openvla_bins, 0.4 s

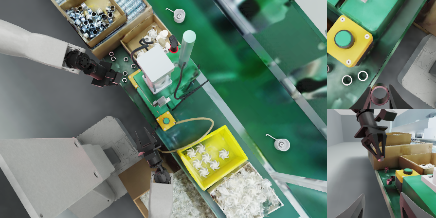R -96 96 1002, -43 -90 -5, 90 -43 5, 39. L -207 -118 1024, 47 27 84, -35 93 -10, 20. Camera 1117, -1 -11 -99

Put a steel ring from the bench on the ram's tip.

114 99 123 126 128 129 113 155 181 104 129 136 206 0
